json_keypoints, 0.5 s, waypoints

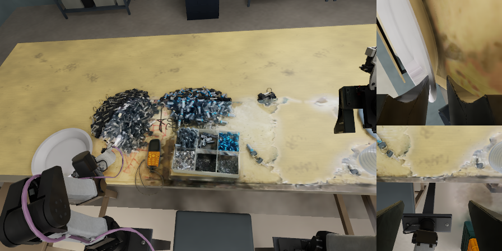R 274 -353 303, 43 1 -90, 2 -100 1, 87. L 228 534 19, 47 68 -56, -33 -46 -83, 22. Camera -1 -2 772, 51 12 -85, 6 -99 -10
{"right": {"points": [222.2, -353.2, 411.5, 272.3, -299.1, 302.7, 274.9, -406.1, 303.3]}, "left": {"points": [171.3, 452.5, 86.5, 220.6, 524.5, 1.5, 234.4, 543.8, 36.2]}}

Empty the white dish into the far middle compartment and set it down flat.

{"right": {"points": [222.2, -353.2, 411.6, 272.4, -299.1, 302.9, 275.0, -406.1, 303.5]}, "left": {"points": [160.0, 439.0, 103.2, 207.0, 505.3, 9.5, 227.8, 534.1, 61.3]}}
